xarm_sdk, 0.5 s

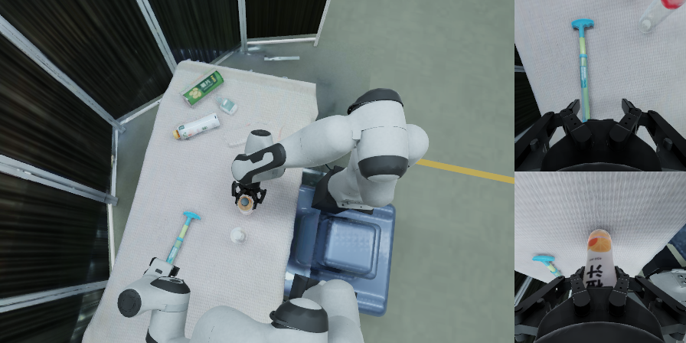R 388 -47 116, -1 66 -75, -100 -1 0, 57. L 573 292 160, -1 -10 -100, -99 12 0, 85. Camera 304 94 1304, 6 -23 -97, -96 -28 0
right.set_servo_cartesian([388.2, -46.6, 115.6, 179.6, 41.5, -89.8])
right.set_gripper_position(566)
left.set_servo_cartesian([573.3, 292.2, 160.3, -180.0, -5.5, -96.8])
left.set_gripper_position(850)

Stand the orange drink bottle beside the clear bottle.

right.set_servo_cartesian([386.8, -46.5, 115.8, 179.7, 41.6, -89.7])
right.set_gripper_position(845)
left.set_servo_cartesian([573.3, 292.1, 160.2, -180.0, -5.5, -96.8])
